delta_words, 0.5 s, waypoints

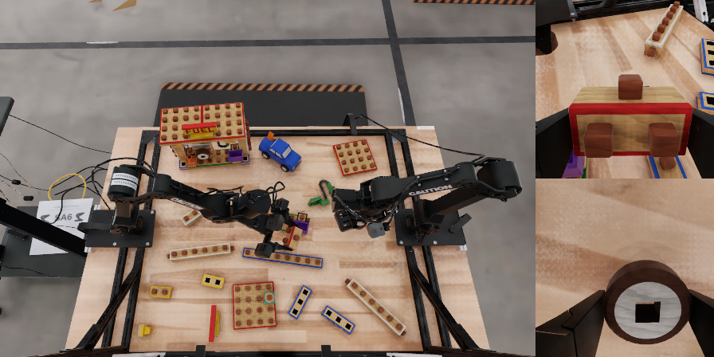R 280 1000 310, 0 100 0, -95 0 -30, 51. L 59 941 238, 83 48 -30, -33 0 -94, 63. Camera 1050, -1 91 42, 100 1 0

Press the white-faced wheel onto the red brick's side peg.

R up 40 away 26 tipaway 0 close 13 L up 1 tipaway 0 close 14
